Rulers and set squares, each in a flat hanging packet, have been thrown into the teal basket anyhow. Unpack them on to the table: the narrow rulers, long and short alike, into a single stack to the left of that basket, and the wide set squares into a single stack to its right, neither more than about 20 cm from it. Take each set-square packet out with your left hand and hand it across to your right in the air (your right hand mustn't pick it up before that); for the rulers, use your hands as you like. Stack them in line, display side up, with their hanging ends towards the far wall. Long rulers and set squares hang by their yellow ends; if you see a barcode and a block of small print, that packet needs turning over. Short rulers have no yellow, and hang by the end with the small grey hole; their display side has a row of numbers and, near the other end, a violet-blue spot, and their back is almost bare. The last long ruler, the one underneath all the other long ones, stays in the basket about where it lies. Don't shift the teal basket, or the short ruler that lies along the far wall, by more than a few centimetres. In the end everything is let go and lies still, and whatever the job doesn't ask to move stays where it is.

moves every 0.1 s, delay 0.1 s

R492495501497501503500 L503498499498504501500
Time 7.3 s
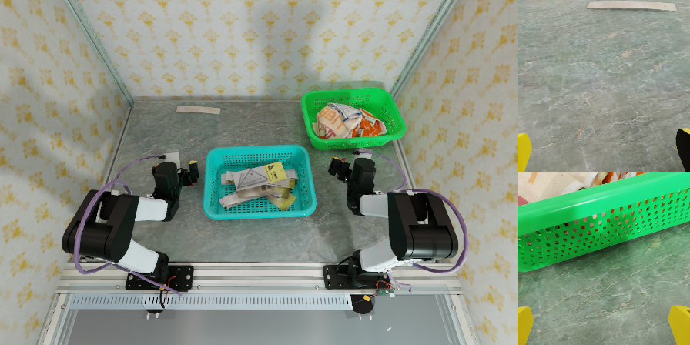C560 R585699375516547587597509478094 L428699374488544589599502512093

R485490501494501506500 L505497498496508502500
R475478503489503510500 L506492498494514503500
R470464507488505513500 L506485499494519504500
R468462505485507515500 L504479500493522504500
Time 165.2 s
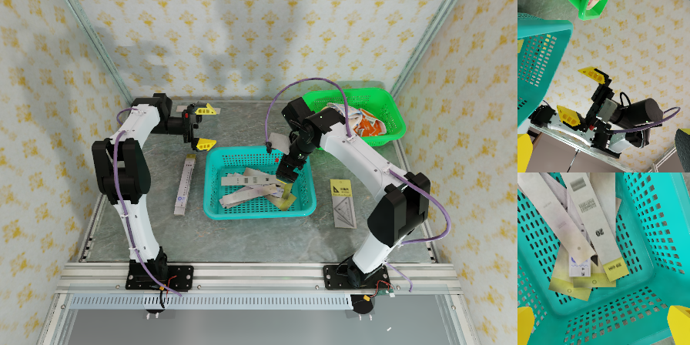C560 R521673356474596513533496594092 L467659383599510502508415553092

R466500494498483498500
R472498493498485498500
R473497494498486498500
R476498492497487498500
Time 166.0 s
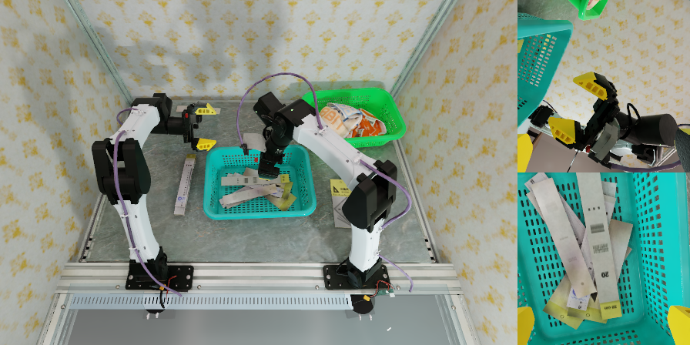C560 R505671358472596509509493599092 L467659383599510502508415553092

R488498490496493498500
R489499490496493498500
R489500490496493498500
R491501490496494498500
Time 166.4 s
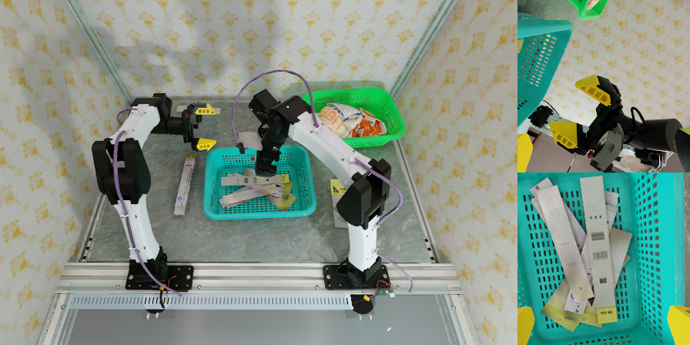C560 R502670358472596508504493600092 L467659383599510502508415553092

R493501490496496498500
R495502490495497498500
R496503489495497498500
R496503490496498498500
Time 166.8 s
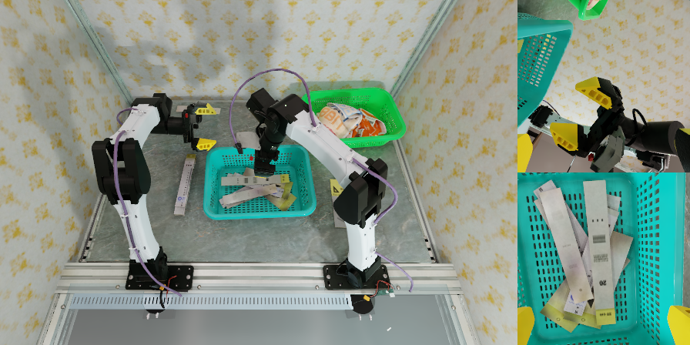C560 R501669358472596507502493600092 L467659383599510502508415553092

R496504490496498498500
R496503490496498498500
R497503492497498499500
R499502495
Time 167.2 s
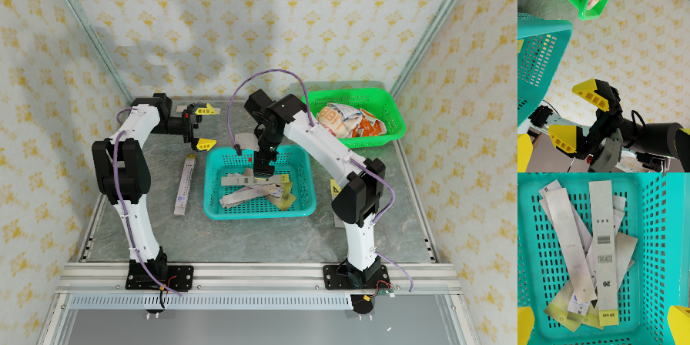C560 R500670357473596505500495600092 L467659383599510502508415553092

R500500497
R501500499
hold
hold
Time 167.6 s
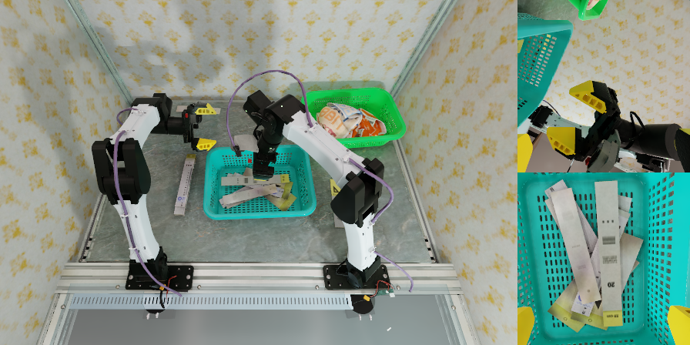C560 R500670356473596503500497600092 L467659383599510502508415553092

hold
R501515502500500499460
R501530504500499498460
R502538505500499497476
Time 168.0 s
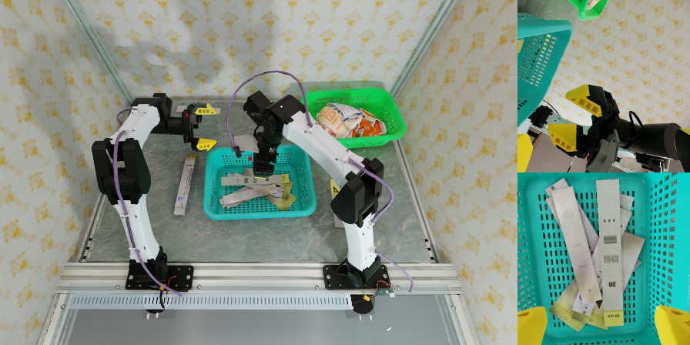C560 R501672355475597501499498600064 L467659383599510502508415553092

R500538511503499498500
R498537517505499499500
R500542519505499498500
R501536519505499498500
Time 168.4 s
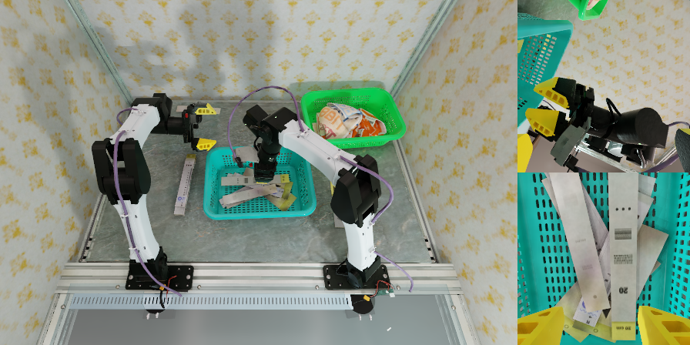C560 R501684354478598497497502600051 L467659383599510502508415553092

R501538518505499497500
R502536518506499497500
R503535517505500497500
R504527515505500497500
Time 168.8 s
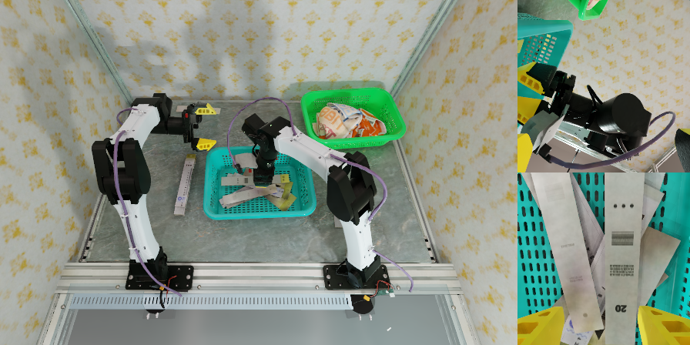C560 R501694356481598497495502600051 L467659383599510502508415553092

R504524514505501498500
R504521513505501498500
R504521511504501498500
R505518511504501498500
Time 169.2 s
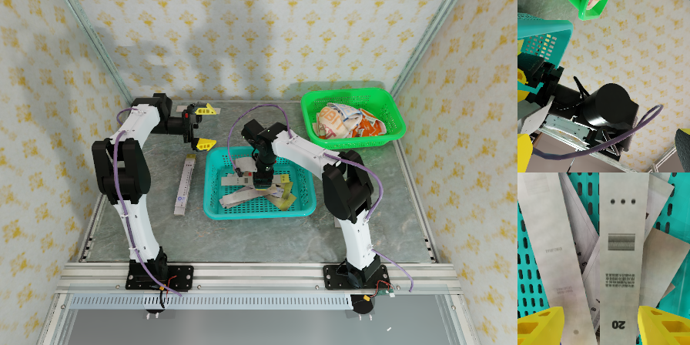C560 R501700357482598498494501600051 L467659383599510502508415553092

R505517510503501498500
R505517509503502498500
R505517509503502498500
R506516509503502498500
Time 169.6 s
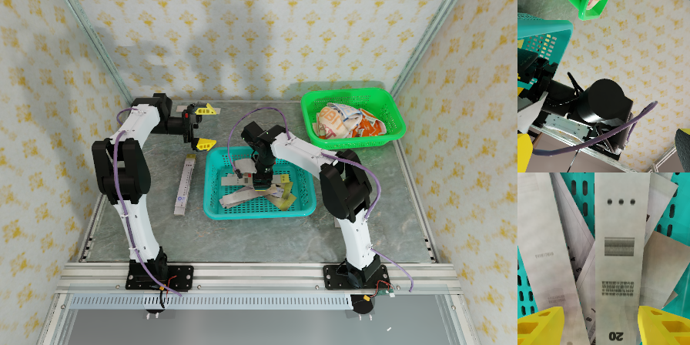C560 R500703357481598499493500600051 L467659383599510502508415553092

R506515509503502498500
R506514509503502498500
R506513508502502497500
R506512508502502497500
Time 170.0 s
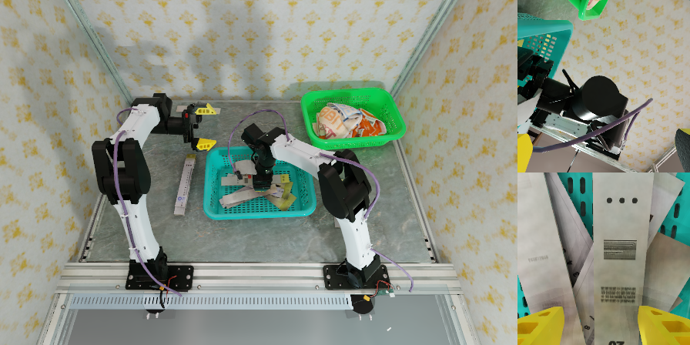C560 R500705358481598499493500600051 L467659383599510502508415553092

R506510508502502497500
R506507508503502498500
R506506508503502498500
R506506508503502498500
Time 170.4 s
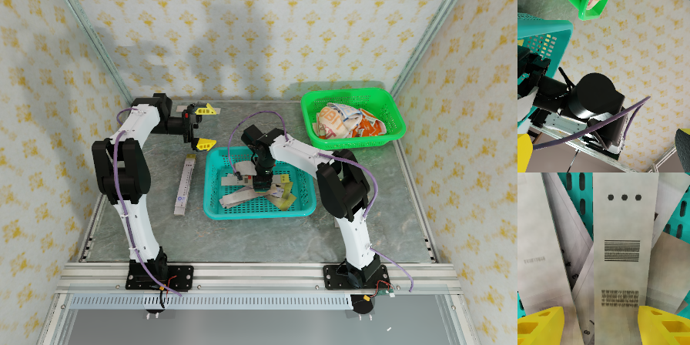C560 R501707358482598498493500600051 L467659383599510502508415553092

R506505507502502498500
R505505505
R504504503
R503504502
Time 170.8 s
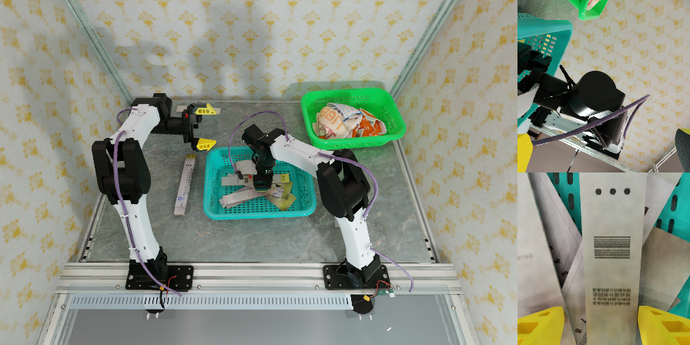C560 R501707359483599501494498600051 L467659383599510502508415553092

R502503501
R502503500
R502503500
R502503500
R502503500
R502503500
R502503500
R502502500
R502503500
R501502500
R501502500
R501502500
R501502500
R501503503 L507499492501502500473
R501504506 L515497484502504500473
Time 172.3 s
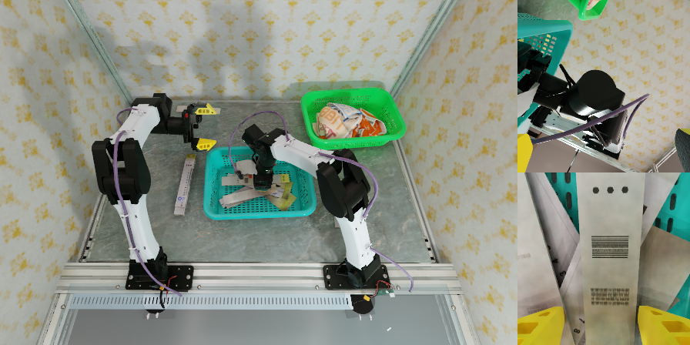C560 R501707359483598501494498600051 L467659383599510502508415553086

R501504506 L521494473502507500485
R501503506 L529490462503509499500
R501503506 L527483463505509499500
R501503506501500500479 L526481459504509499500
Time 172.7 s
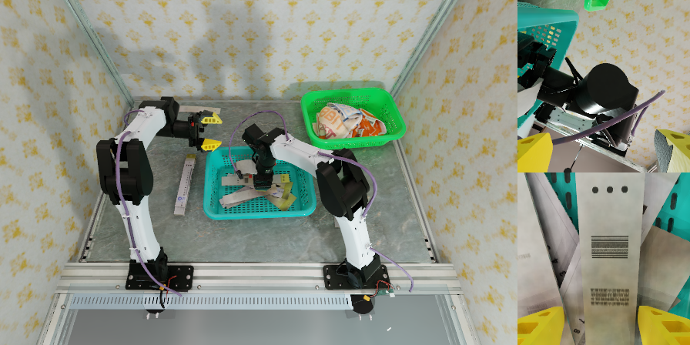C560 R501707359483599500495499600051 L473661378599510496511415552066

R501503506501500500479 L526480459505510499500
R500503507502500500488 L522484462502509499500
R500504506 L523487466501509499500
R500504505 L523489471501509499500
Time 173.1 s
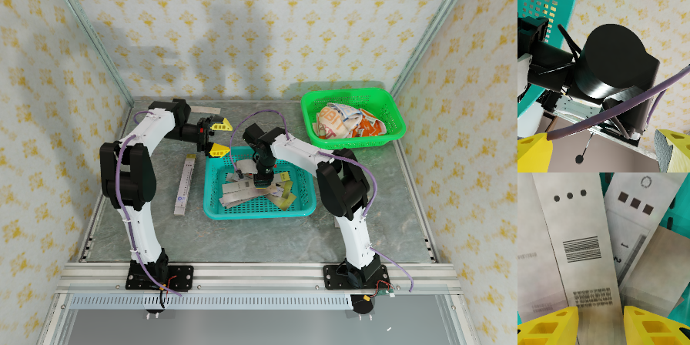C560 R501707359482598499495500600031 L481658370599510487515413546066

R500504506 L517489477501506499500
R500504506 L510490483500504500500
R500499505503498500500 L503490488
R500493504504496501500 L500489490
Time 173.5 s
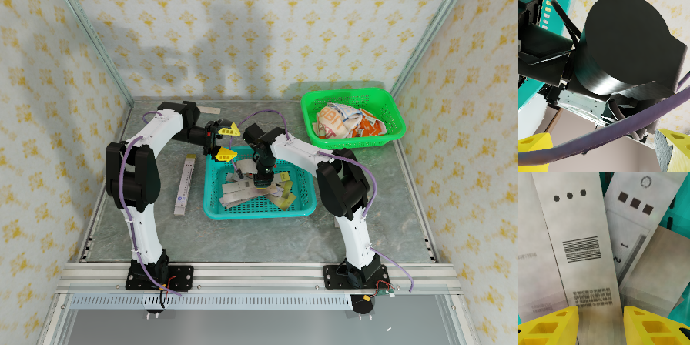C560 R501707359482598499495500600031 L486658365598510481518412545066

R500486502507489504500 L500490490
R500479501510482507500 L500489490
R500473498512477509500 L500490490
R499467496513475511500 L500494492
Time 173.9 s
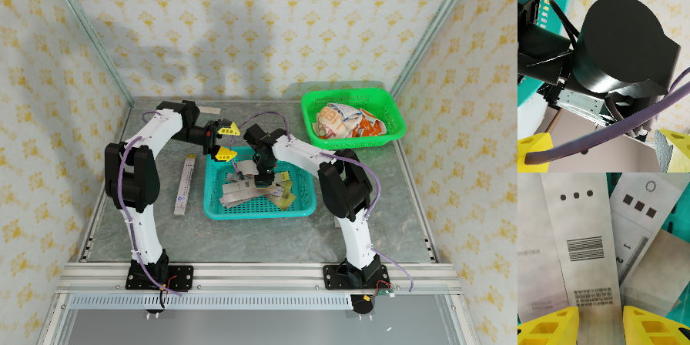C560 R502707359480598502487496599030 L486656365598510481518412544066

R498460491513474513500 L501499495
R494454488514473515500 L501503497
R489445484515472519500 L501503499
R483437483516472523500 L501502500
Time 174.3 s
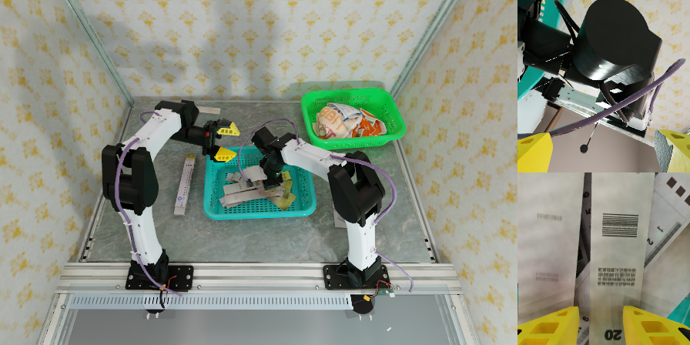C560 R507706356478597504467489594030 L486655363598510481518412544066

R481431480517472526500
R480429478517473527500
R481430475517473527500
R481430473517474527500
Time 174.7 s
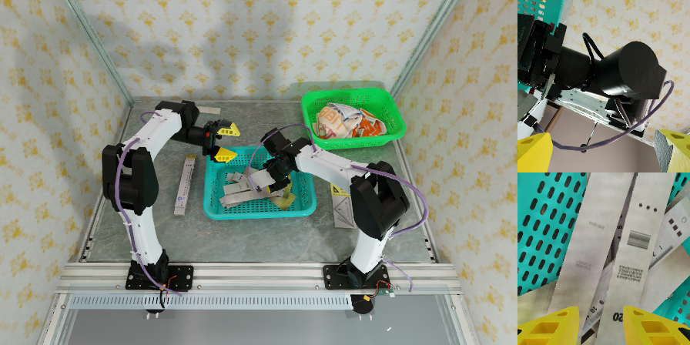C560 R507697351464593508451474583030 L486655363598510480518412545066

R482430472517475528500
R483429471517475529500
R484429471517476530500
R485429472517477531500
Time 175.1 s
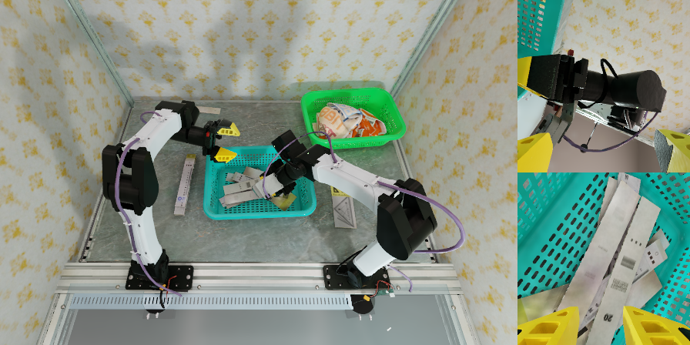C560 R507687344448585509442457570030 L486655363598510480518412545066

R485430473517478532500
R485431475517478533500
R486433479518479534500
R486434482518480535500
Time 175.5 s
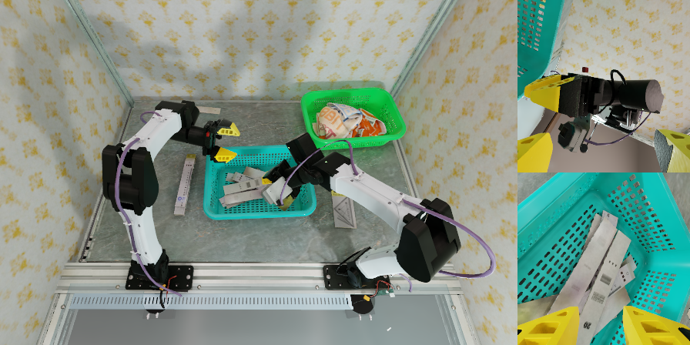C560 R507678339432572509444440557030 L486655363598510480518412545066

R487436487519481536500
R486436491519482537500
R487438498519484538500
R487438503519486539500
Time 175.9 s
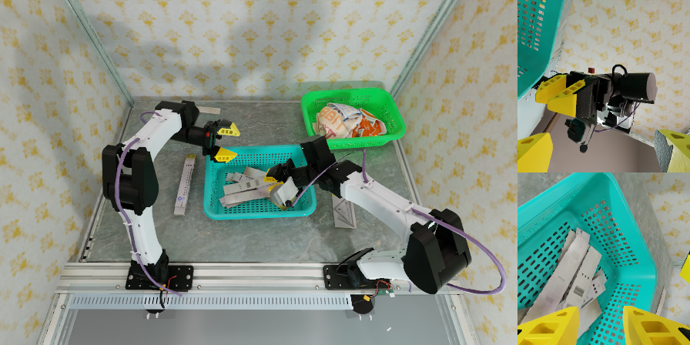C560 R507673339416554509456423547030 L486655363598510480518412545066

R488441511518490540500
R488445518515492539500
R489453526510497535500
R490455528508500531500
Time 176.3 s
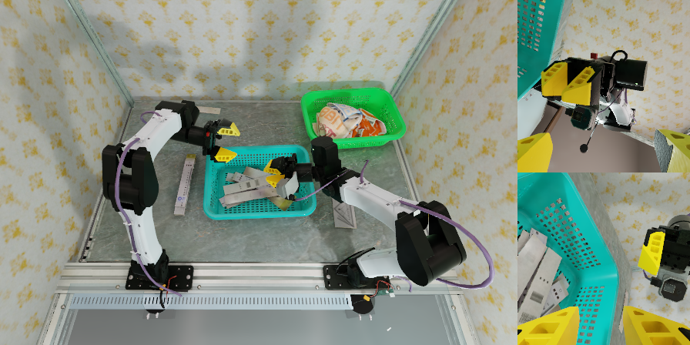C560 R506670347405528514480411542030 L486655363598510480518412545066

R491452518509499526500
R492451513509500522500
R494454510508500518500
R495461511506501515500
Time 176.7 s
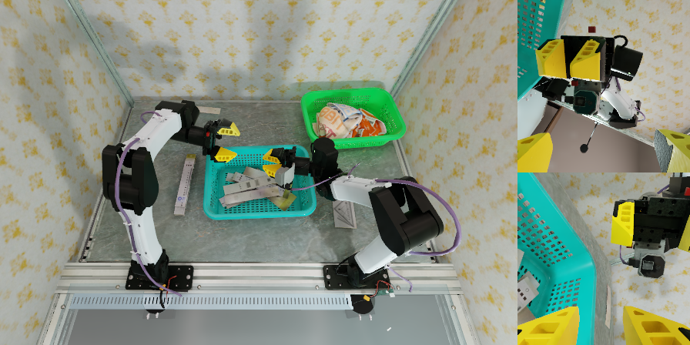C560 R504669357403511521499410544030 L486655363598510480518412544066

R496466511504502512500
R496466508505501510500
R496462506506501509500
R496461506507500509500
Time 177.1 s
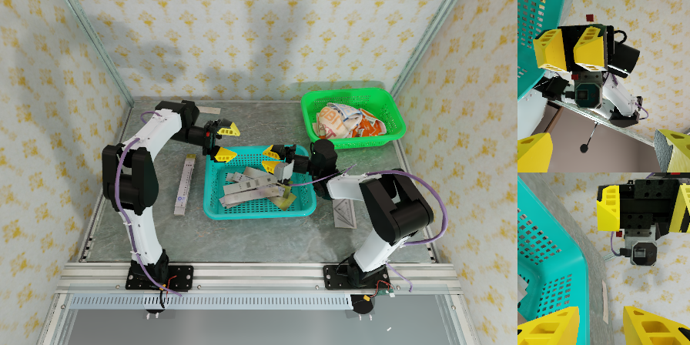C560 R504670361404506526507413548030 L486655363598510480518412544066

R495461507507500508500
R495461507507500508500
R495460507507500508500
R495460505507500507500
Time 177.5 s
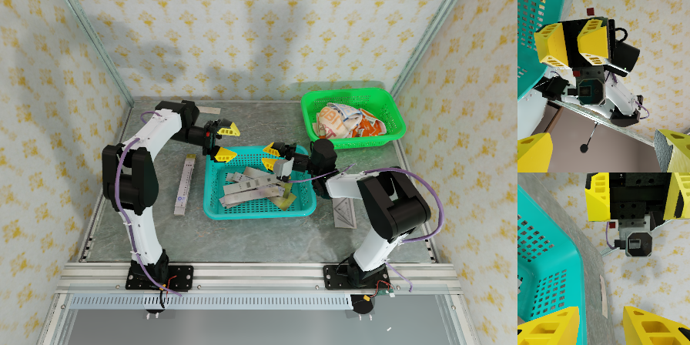C560 R504670364405505530511414550030 L486655363598510480518412544066

R495460503508498507500
R495461500509497506500
R495462498509497506500
R495463497509496506500
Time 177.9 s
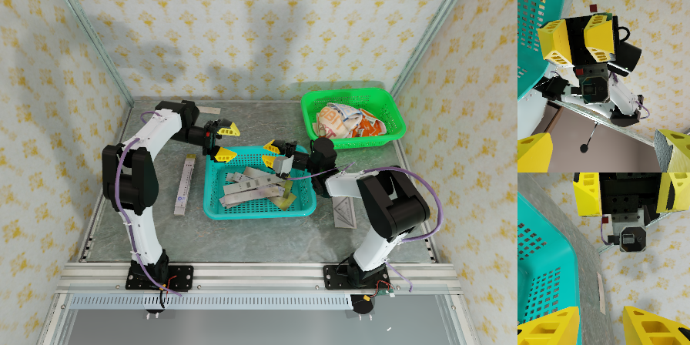C560 R504669366405504532513415551030 L486655363598510480518412544066

R494463497509496506500
R494463496509496505500
R495467496509496505500
R496474494507497504500
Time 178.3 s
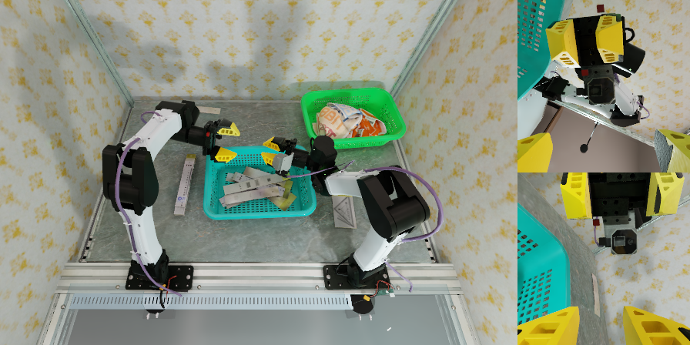C560 R504666368405502532515414549030 L486655363598510480518412545066

R498480492505497503500
R499485493504497502500
R499492495503498501500
R498499498
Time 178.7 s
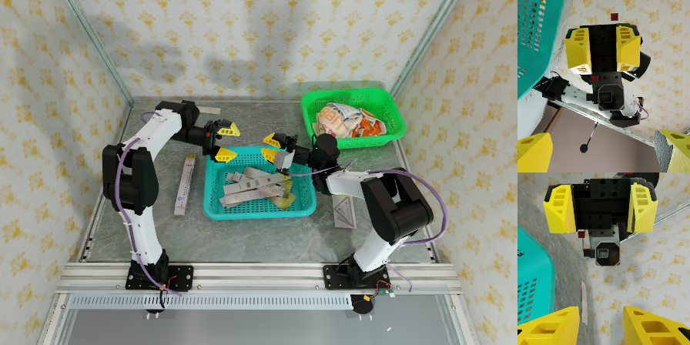C560 R504660367405497531517412545030 L486655363598510480518412545066

R499503500
R499503500
R499503500
R499503500
R499503500
R499503500
R499503500
R500503501
R500503501
R500504499496501495500 L493498506500496498500
R499506498493502491500 L486496513499492497500
R499506496489503487540 L475493522499487496528
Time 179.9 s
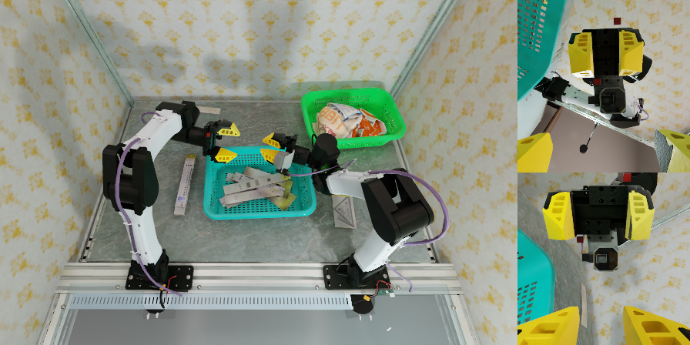C560 R503660366404498529516413546030 L486657363598510481518414547066

R500505495488504484540 L466480530503484494528
R502508497488505484540 L468470529507485493515
R503516498486506483525 L470475530508486494500
R503521497484506481516 L472486529507487495500
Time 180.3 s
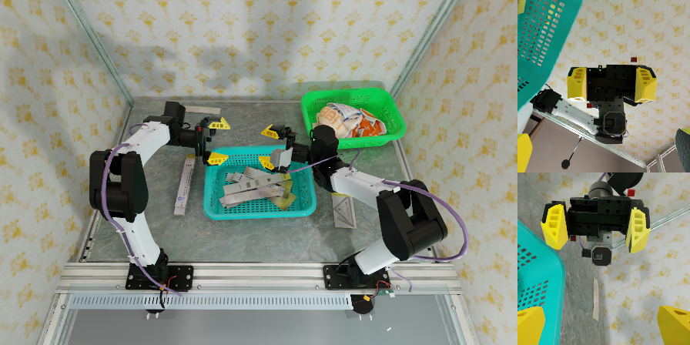C560 R502658364405511530507415552084 L477661370599508494510417555093

R503521497485506482500 L472490529508487496500
R504517494485506480500 L470489530509487497500
R506516493485506479500 L471484529511488498500
R506514493487505482500 L478481523512491500500
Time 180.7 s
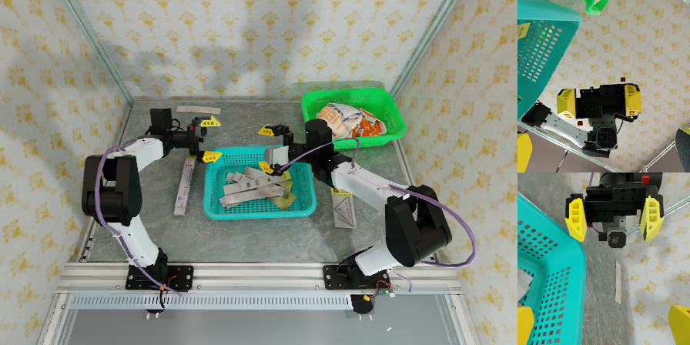C560 R501661364410530532497423563093 L470664377600505506501419559093

R507515492486505481500 L486485516510493500500
R508517490484505479500 L492490510507495501500
R507516489482505477500 L494492508506496501500
R507519488480506475500 L494494507505496501500
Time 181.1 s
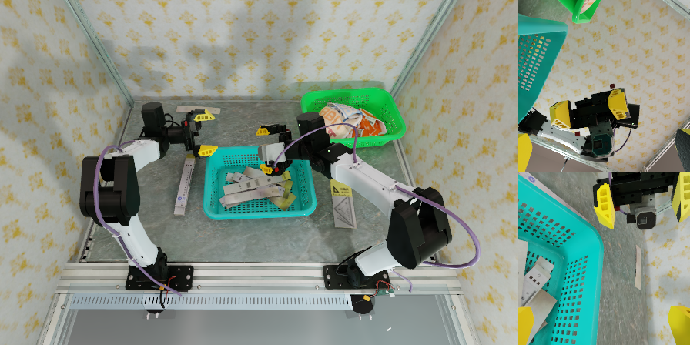C560 R501661362417547531488431572093 L467662380599504510498416554093

R509528487478506473500 L494494507505496501500
R511536486475506471500 L493494507505496501500
R512537485475507471500 L494495507504496501500
R513534484475507471500 L495496505503497501500
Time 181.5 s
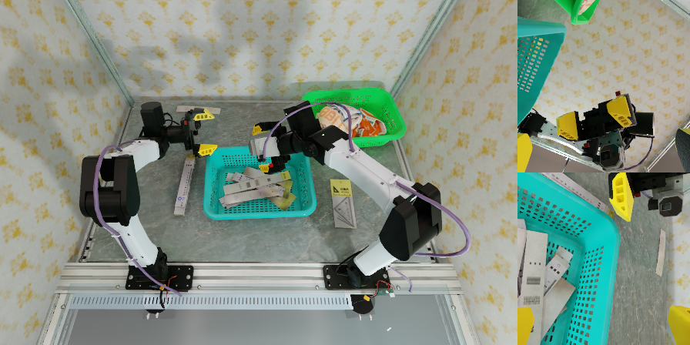C560 R500661361430566527479445581093 L467661380599504511498415553093

R514531482475507471500 L498497503503498501500
R515529482475508471500 L499497501
R516528481474508471500 L500496501
R517528479474508471500 L500496500
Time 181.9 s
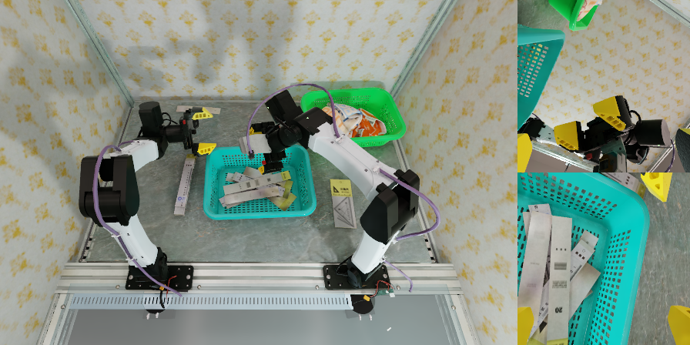C560 R499663360447583517473464590093 L466661382599504513497415552093

R518527478476508473500 L500496500
R519526477477507475500 L500496500
R520522479482506480500 L500496500
R518518483486504486500 L500496499
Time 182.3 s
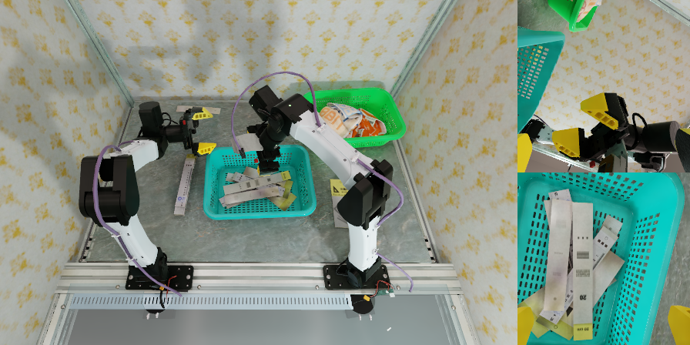C560 R498666358464593506473483595093 L466661382599505513497414551093

R517516485489503489500 L500496500
R513513489491502492500 L500497500
R511512491493502493500 L500497500
R509512492493502493500 L500497499
